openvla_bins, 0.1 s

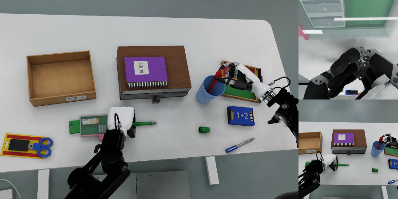R 236 -83 911, -94 -18 -28, 1 -85 52, 19, tips -45 124 183, -48 166 202, -49 123 148, -68 130 138, -87 137 128. L -51 85 937, 47 27 84, -8 -94 34, 13, tips 36 116 189, 39 167 199, 43 125 148, 65 130 140, 85 134 133. Camera 911, 17 -35 -92

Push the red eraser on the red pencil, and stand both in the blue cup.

128 128 128 128 128 128 0 128 128 128 128 128 128 128 128 128 128 128 128 128 128 128 128 128 128 128 128 128 30 128 128 128 128 128 128 128 128 128 128 128 128 128 128 128
